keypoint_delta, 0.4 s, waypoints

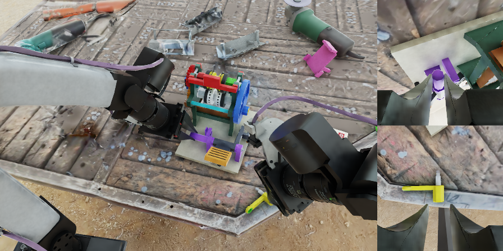R 133 503 220, -31 82 47, 82 -3 58, 28. L -37 507 377, 35 90 26, 35 -38 85, 15. Camera 558, -6 78 62, 100 8 0

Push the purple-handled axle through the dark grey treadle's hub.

R501506499503503494494505490 L508493518492517446502499470
